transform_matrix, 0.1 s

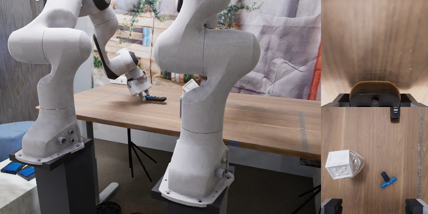R 565 -103 285, 0 1 -100, 100 4 0, 68. L 640 239 26, 2 -51 -86, 100 4 0, 41. Camera -679 -429 417, 88 39 -29, 40 -92 0
right matrix: -0.039 0.999 0.001 0.565 0.999 0.039 0.005 -0.103 0.005 0.001 -1.000 0.285; gripper: 0.068
left matrix: -0.041 0.999 0.019 0.640 0.859 0.045 -0.510 0.239 -0.510 -0.005 -0.860 0.026; gripper: 0.041

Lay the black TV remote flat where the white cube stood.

right matrix: -0.038 0.999 0.001 0.565 0.999 0.038 0.005 -0.103 0.005 0.001 -1.000 0.285; gripper: 0.069
left matrix: -0.028 0.999 0.015 0.646 0.866 0.032 -0.500 0.241 -0.500 -0.001 -0.866 0.016; gripper: 0.000
